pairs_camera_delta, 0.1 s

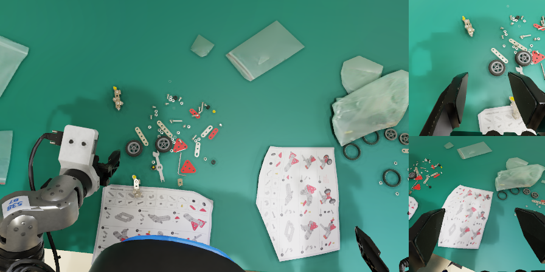R 263 130 498, -24 -59 77, 97 -23 13, 82. L -186 28 644, 16 -43 89, 98 18 -9, 47. Camera 723, 0 -28 -96

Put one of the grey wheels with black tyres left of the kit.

L: position x=+31 y=+10 z=+33 rotation rx=-2.3 ry=-3.3 rz=-4.8 grip=-1
